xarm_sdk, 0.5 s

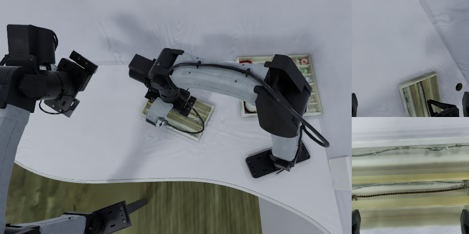R 274 -41 81, 2 2 -100, 72 69 2, 97. L 348 167 240, 39 -16 -91, 52 -77 36, 98. Camera 32 -5 749, 28 -5 -96, -33 -94 -5
right.set_servo_cartesian([274.3, -41.3, 81.5, 178.6, 0.1, 133.6])
right.set_gripper_position(842)
left.set_servo_cartesian([348.3, 167.1, 240.1, 158.1, -12.7, 39.0])
left.set_gripper_position(846)

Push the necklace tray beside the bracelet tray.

right.set_servo_cartesian([315.2, -111.3, 85.7, 177.5, 0.8, 137.5])
right.set_gripper_position(848)
left.set_gripper_position(850)
